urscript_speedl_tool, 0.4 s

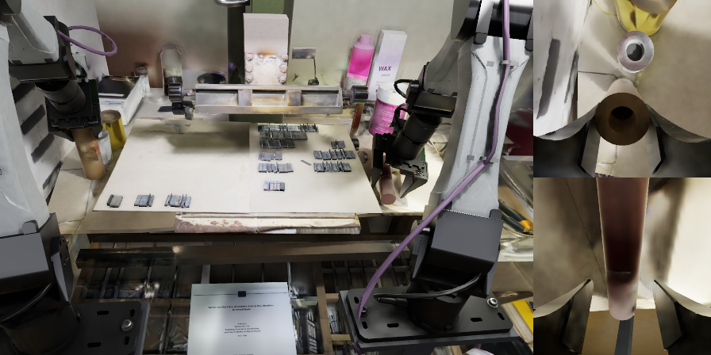R 300 523 654, -10 96 26, 98 15 -16, 66. L -364 431 680, -17 76 63, 96 -1 27, 43. Camera 544, 3 61 79, 100 -5 0

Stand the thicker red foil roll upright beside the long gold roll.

speedl(in_tool([-0.003, 0.000, -0.002, 0.00, -0.01, -0.01]), a=5) # right
rq_move(76) # right
speedl(in_tool([0.000, 0.000, 0.000, 0.00, 0.00, 0.00]), a=5) # left
rq_move(248) # left
